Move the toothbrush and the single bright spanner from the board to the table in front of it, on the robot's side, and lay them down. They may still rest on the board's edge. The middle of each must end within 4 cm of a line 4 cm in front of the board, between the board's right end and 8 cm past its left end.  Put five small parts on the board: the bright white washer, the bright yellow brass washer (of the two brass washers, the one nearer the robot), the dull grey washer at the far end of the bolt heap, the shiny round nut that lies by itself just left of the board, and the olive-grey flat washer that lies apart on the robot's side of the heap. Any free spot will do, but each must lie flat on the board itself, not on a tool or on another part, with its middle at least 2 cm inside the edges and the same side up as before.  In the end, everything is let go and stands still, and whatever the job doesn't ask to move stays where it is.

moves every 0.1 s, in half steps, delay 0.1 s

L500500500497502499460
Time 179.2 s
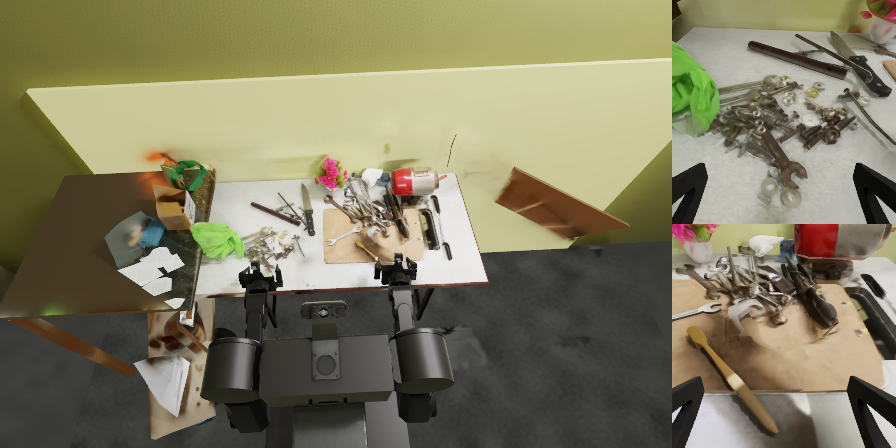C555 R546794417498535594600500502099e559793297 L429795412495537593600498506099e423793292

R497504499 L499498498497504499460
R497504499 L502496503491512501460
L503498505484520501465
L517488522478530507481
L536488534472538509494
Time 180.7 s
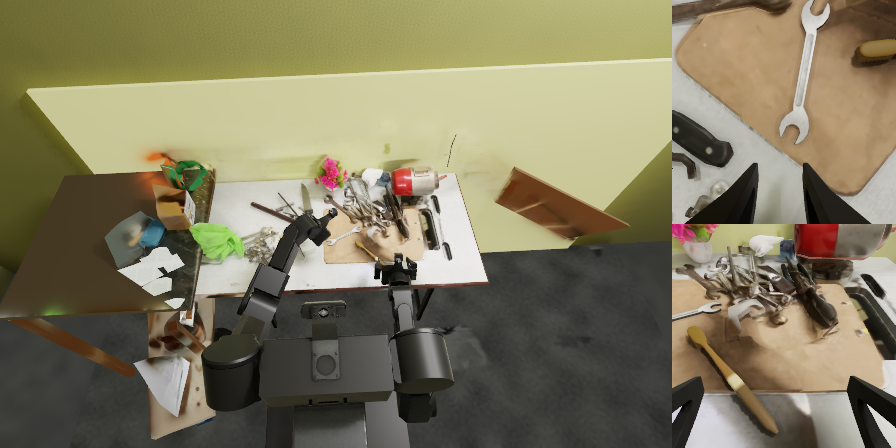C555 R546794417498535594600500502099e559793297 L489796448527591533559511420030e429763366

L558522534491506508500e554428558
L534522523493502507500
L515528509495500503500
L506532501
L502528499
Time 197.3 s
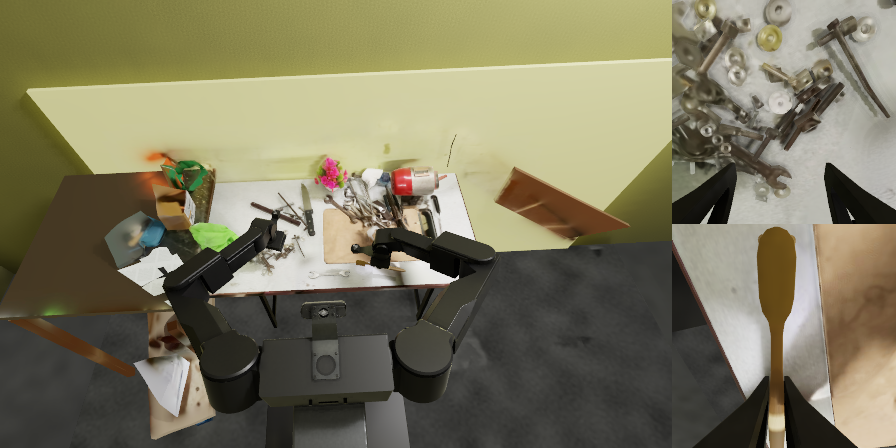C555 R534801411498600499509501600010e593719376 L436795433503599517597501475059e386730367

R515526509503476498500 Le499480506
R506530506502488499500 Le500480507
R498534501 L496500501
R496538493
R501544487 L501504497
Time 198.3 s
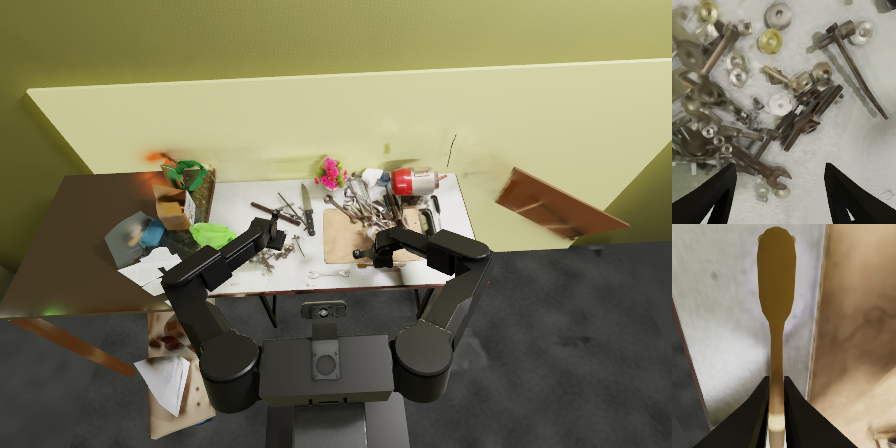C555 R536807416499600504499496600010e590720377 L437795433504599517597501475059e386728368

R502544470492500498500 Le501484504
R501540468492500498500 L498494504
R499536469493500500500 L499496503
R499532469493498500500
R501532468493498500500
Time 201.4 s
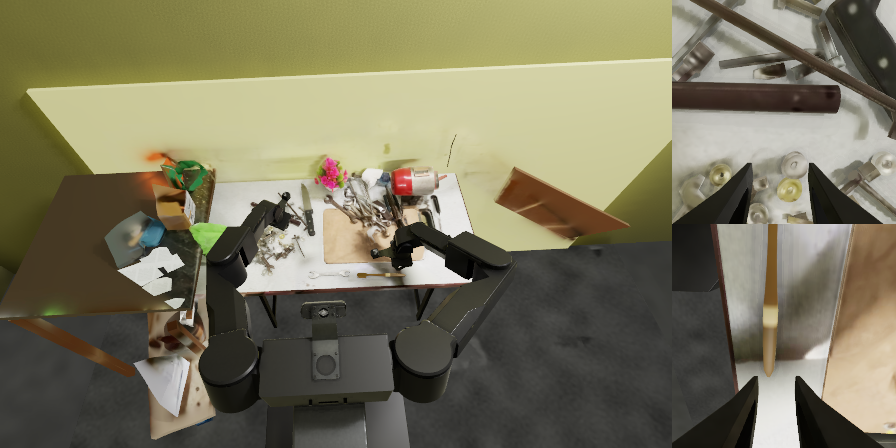C555 R552800412499600497497503600025e601715370 L442805464513595528590500456037e414727383

R507478517506502498500 L510522489
R500486512 L510522489
R499494503 L510522489
L510522489
L510522489
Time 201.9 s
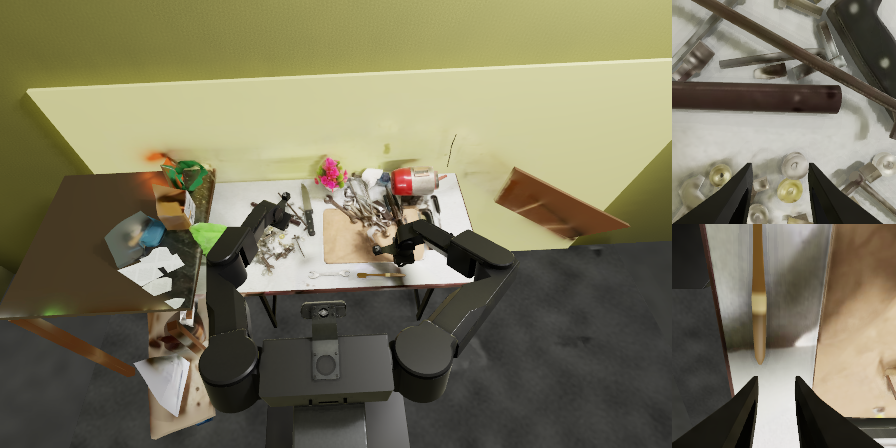C555 R553797414500600500498500600025e602714369 L442806464513595528590501456037e414728383

L508518490
L501508497
hold
hold
hold
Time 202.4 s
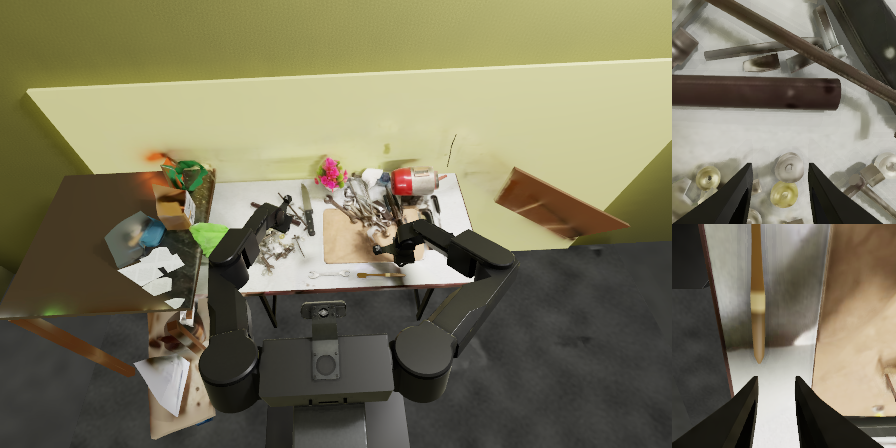C555 R553797414500600500498500600025e602714369 L442808463513596526590500456037e415729383

L503498501
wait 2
L503506498
L507512496
L508520490
L508526487
L504524488
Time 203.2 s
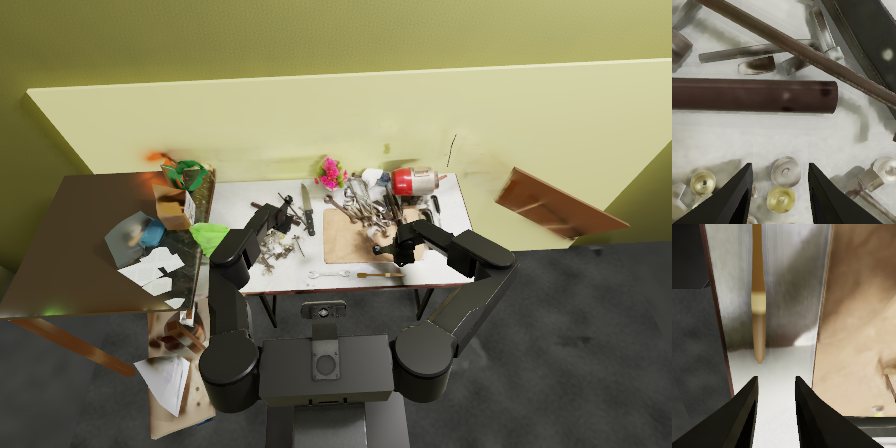C555 R553797414500600500498500600025e602714369 L443810462513595527589500455037e416730383

L503518491
L500514493
L499516491
L497514492
L498510494
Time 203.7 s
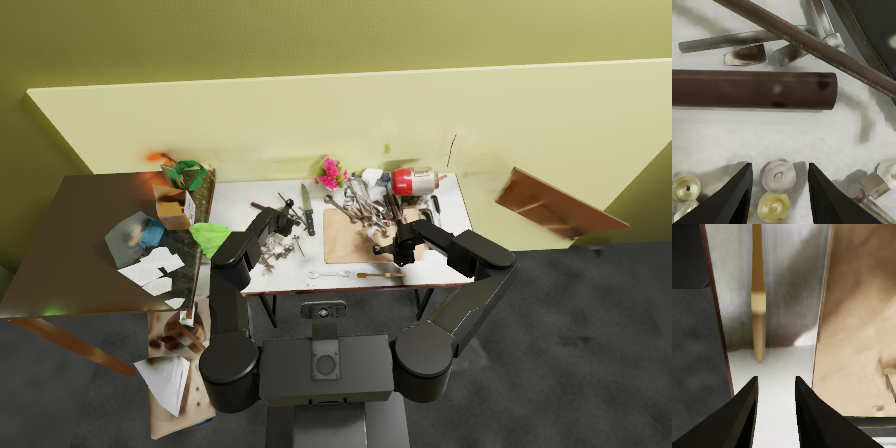C555 R553797414500600500498500600025e602714369 L444813461513595527589500455037e416731383

L498504497
L499504498
L499504498
L498504497
L498504497
L499504498
L498504497
L499504498
L499504498
L499504498
L499504498
L499504498498500501495
L499504498498500501495
L497504499500498500492
L496504498500498500492
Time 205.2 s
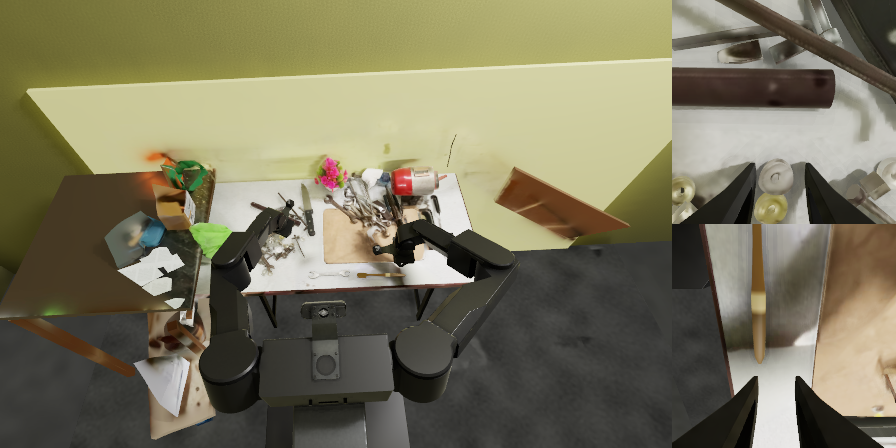C555 R553797414500600500498500600025e602714369 L444813461513596526589500455031e417731383

L496504498498500501492
L495504496498500501492
L493502497500498500492
L496504498500500500492
L498504497498500501493
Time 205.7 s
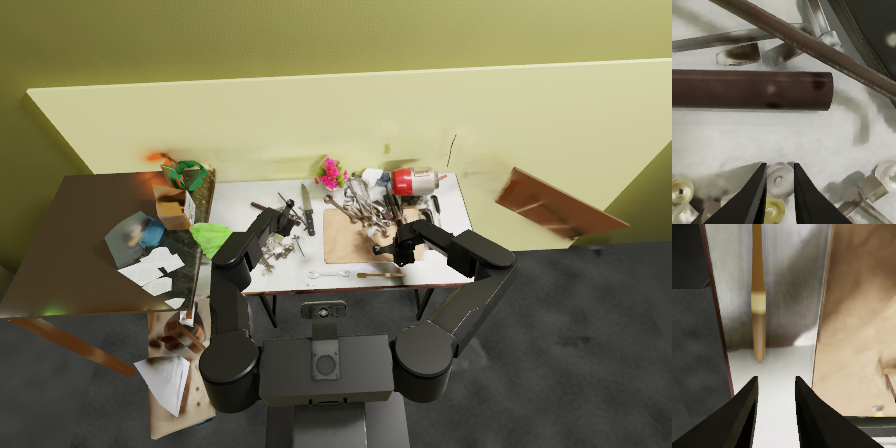C555 R553797414500600500498500600025e602714369 L445813461513595527589500455017e417731383

L496504498498500501493
L493502497500500500495
L492502498500498500495
L497494499498500501506
L501486502
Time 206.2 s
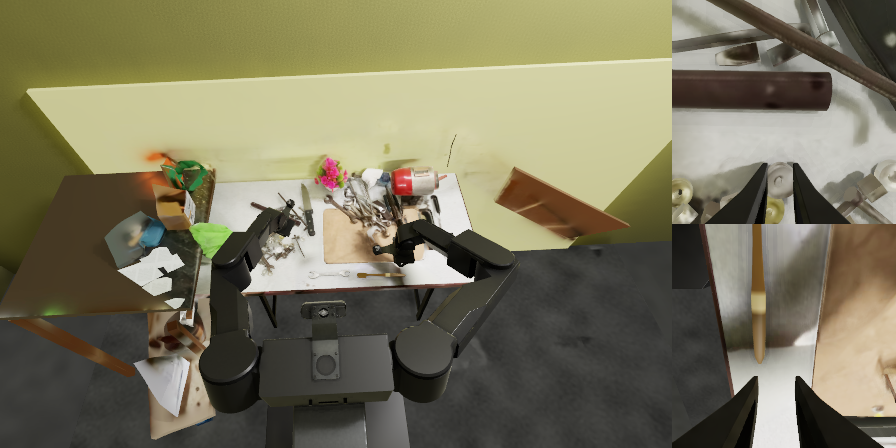C555 R553797414500600500498500600025e602714369 L445813461513595527589500455016e417731383

L501466509
L501446516
L508428526
L518412534508502497500
L551418531509506496500
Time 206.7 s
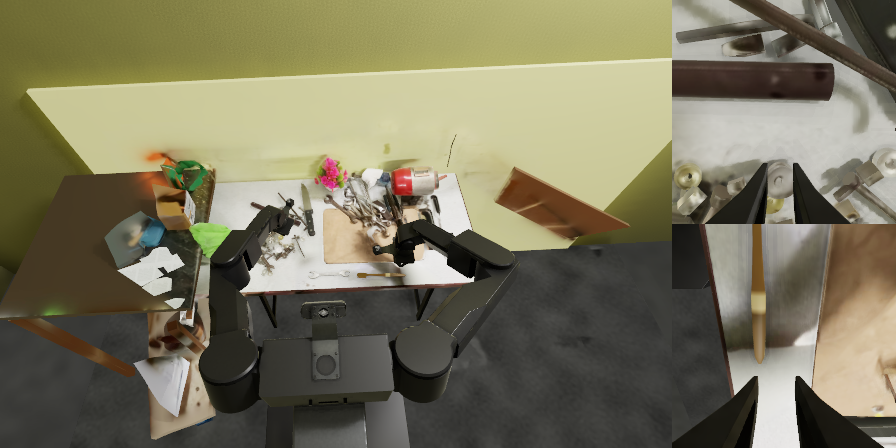C555 R553797414500600500498500600025e602714369 L444808461510597523589502455016e417730383

L581434518508508495500
L620456505507512493500
L659464498506518491500
L680466494506520491500
L675470493507518493500e584510512
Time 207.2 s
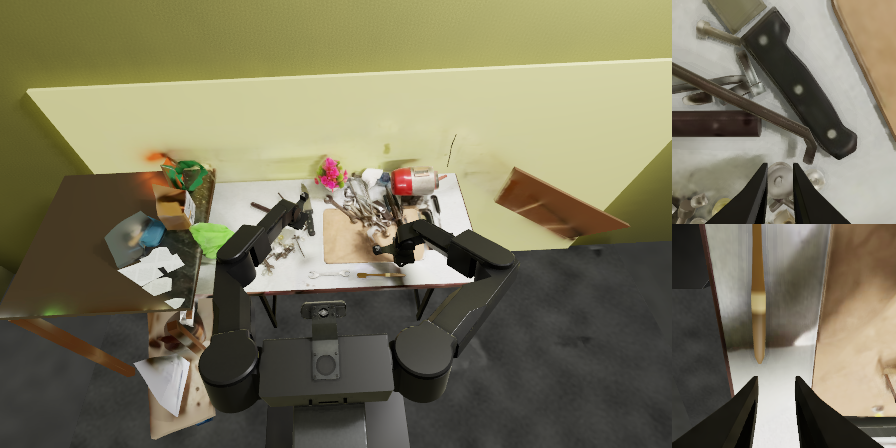C555 R553797414500600500498500600025e602714369 L467803461514596525587501451016e424728385

L637476494507514496500e573510505
L619486489501508490500
L569500493501504494500
L538506496
L513514494
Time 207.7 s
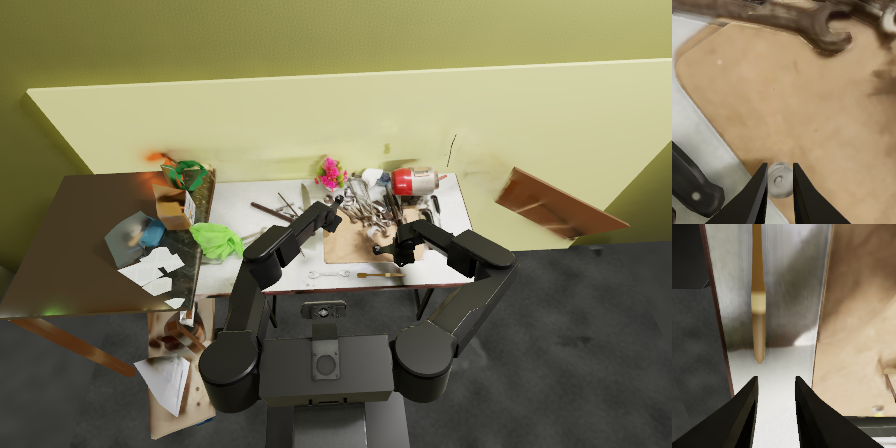C555 R553797414500600500498500600025e602714369 L493803458518595526582500442016e439731386

L503518493
L501516494
L504512495
L503504498
L504500499
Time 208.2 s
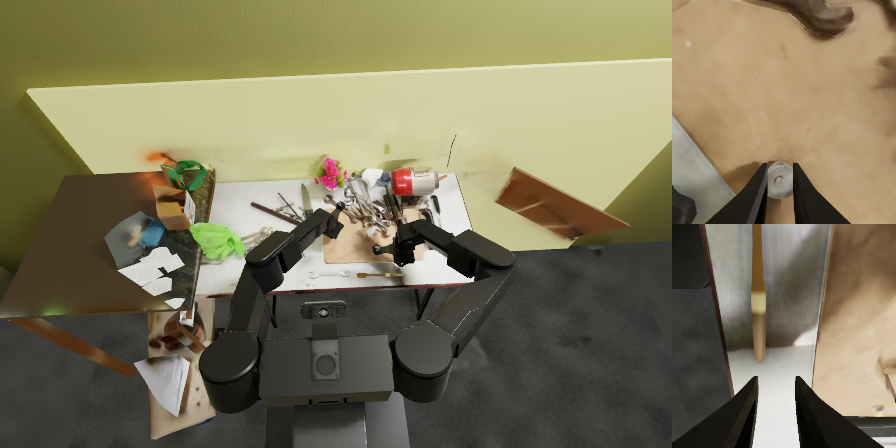C555 R553797414500600500498500600025e602714369 L492810455518595526583500444016e440734385

L507496503
L505494504
L504494502
L502496503
L505492504
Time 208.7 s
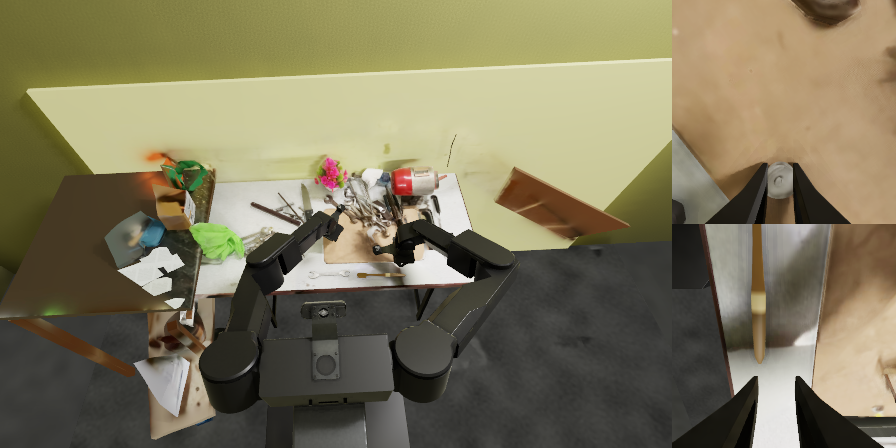C555 R553797414500600500498500600025e602714369 L492812454518595526583500444016e440735385

L503490505
L502490503
L502490503
L505490504
L505492504
L502492503
L501492504
L505492504
L502494503
L499496503
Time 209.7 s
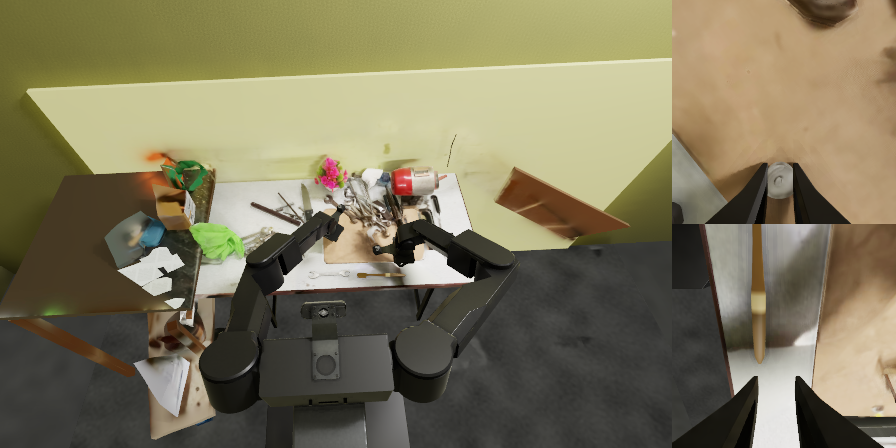C555 R553797414500600500498500600025e602714369 L493811454518595527582500443016e440736385

L499496503
L501496502
L499496503
L501496502
L499496503
L499496503
L499496503
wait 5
L500500500500500500521
L500500500500500500521
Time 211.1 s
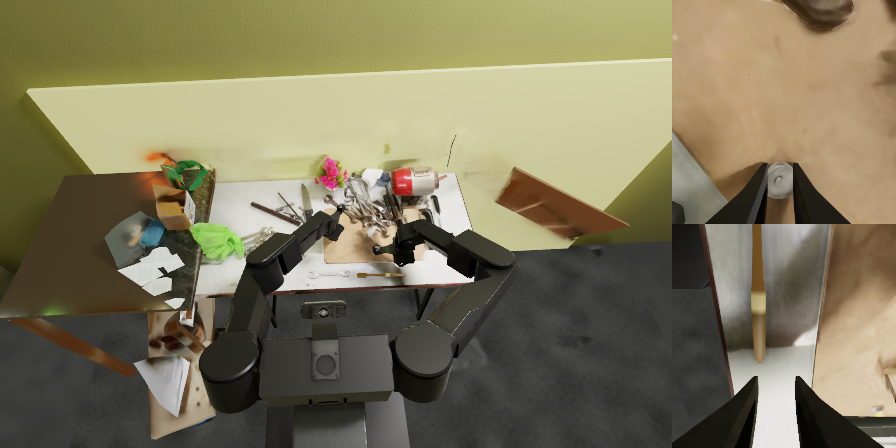C555 R553797414500600500498500600025e602714369 L493811455518595527582500443023e440735385

L500500500500500500515
hold
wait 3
L499490503
L499482506
L495462511
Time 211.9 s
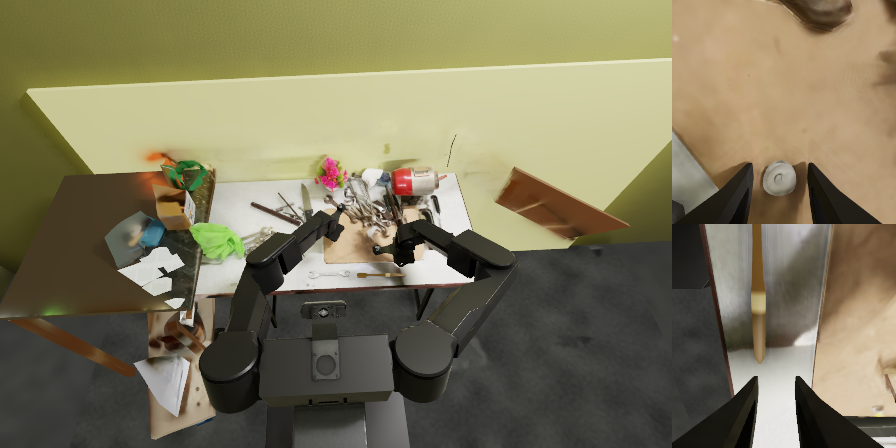C555 R553797414500600500498500600025e602714369 L493810455518595527582500443037e439734385

L487450513498496501500
L463450517498484501500
L446458516496474501500
L409480507491462501500
L382494506488450503500
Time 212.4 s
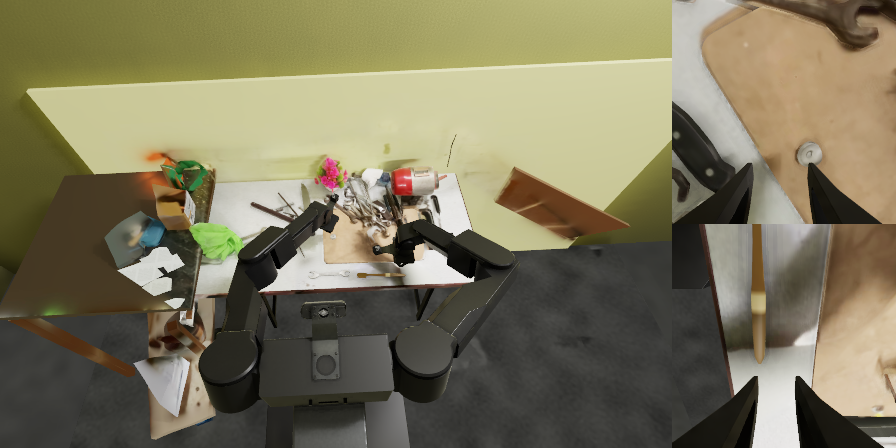C555 R553797414500600500498500600025e602714369 L479800459508596526593502463037e431731386

L362502505484442501500
L356506503483436499500e446514487
L366506504484440498500e458512487
L374516501485442495500
L395532490484454498500
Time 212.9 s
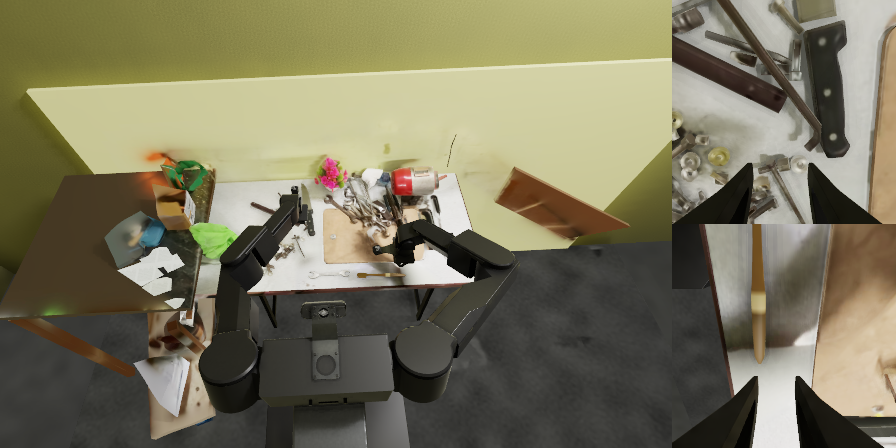C555 R553797414500600500498500600025e602714369 L451797461498598518600501507037e422731384

L417534490487466499500
L456538488492482498500
L478542485496490498500
L495546482496494498500
L502554475493496497500
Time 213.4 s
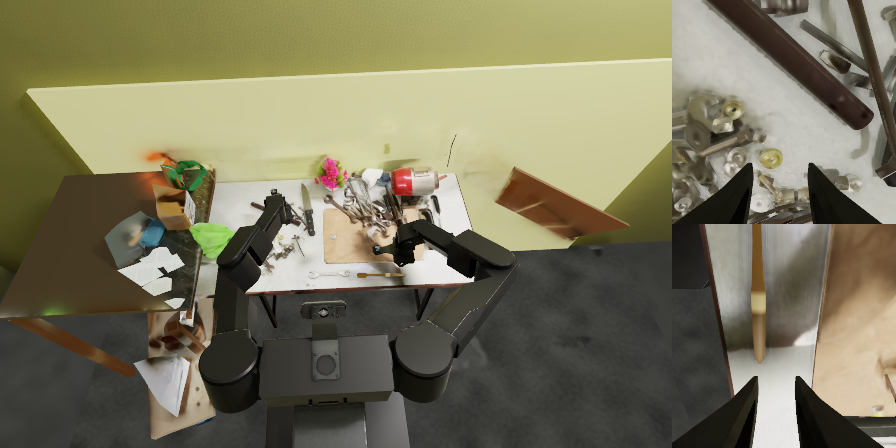C555 R553797414500600500498500600025e602714369 L440802460496599514598501521037e420731384

L500546478493498497500
L498538482
L500528486
L503524486
L505522485
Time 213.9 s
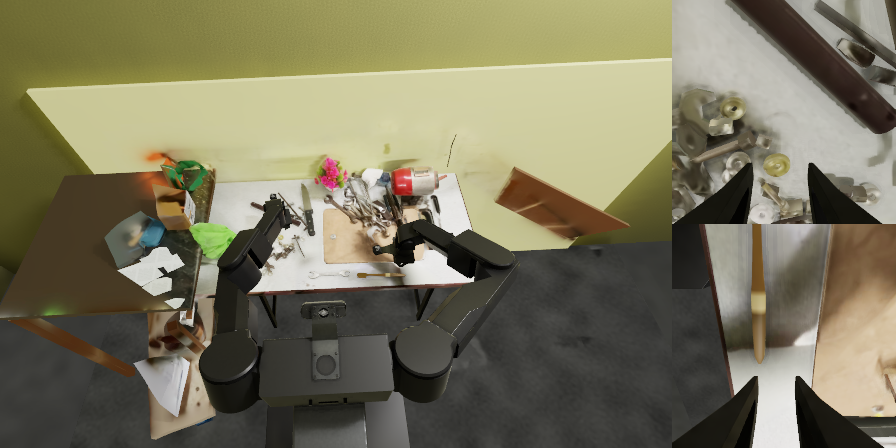C555 R553797414500600500498500600025e602714369 L439806459495599513598502522037e420733383

L503522486
L506522487
L504520488
L502516489
L504508495
L504502499
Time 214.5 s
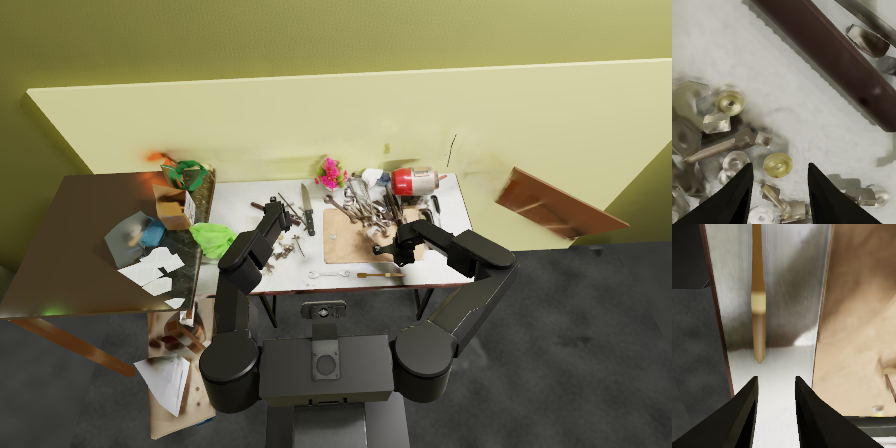C555 R553797414500600500498500600025e602714369 L439808458496599512597501523037e420734382

L504500499
hold
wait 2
L501508497
L498514494
L496520491
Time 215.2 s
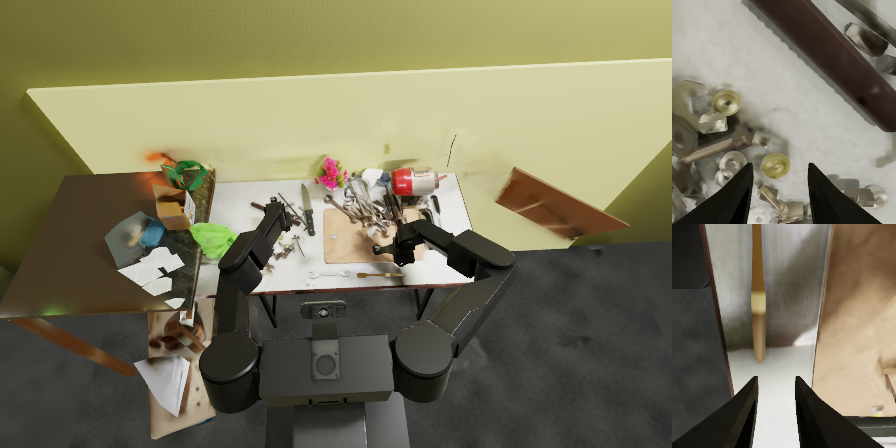C555 R553797414500600500498500600025e602714369 L439809457496599512597501523037e420735382

L496520491
L496514493
L495512496
L495512496
L494512494
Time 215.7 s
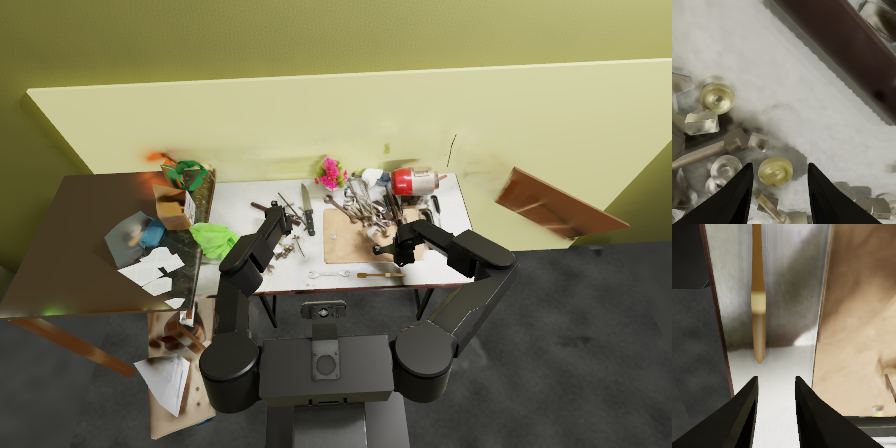C555 R553797414500600500498500600025e602714369 L439813456497599512597501522037e420737382

L494510494
L493504497
L494504499501498502495
L493504497501498502495
L495504496500500500492
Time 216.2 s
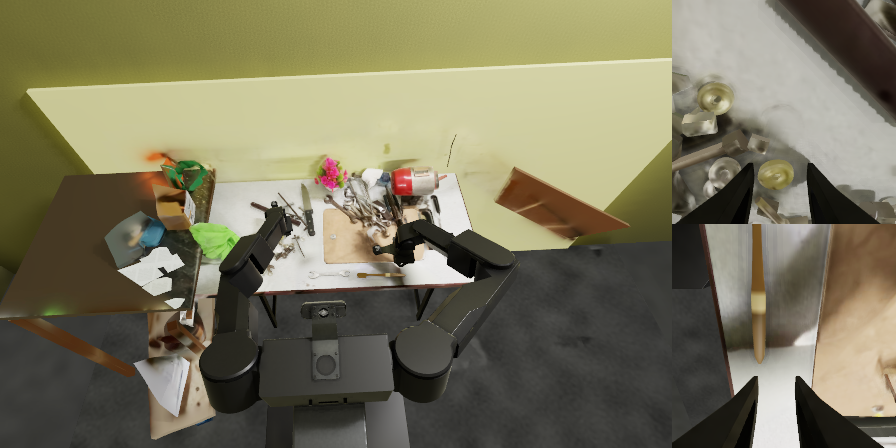C555 R553797414500600500498500600025e602714369 L439813456496599512597501523032e420737381

L495506496498500501492
L498506497498500501492
L496504498498500501492
L493504497498500501492
L493504497500498500492
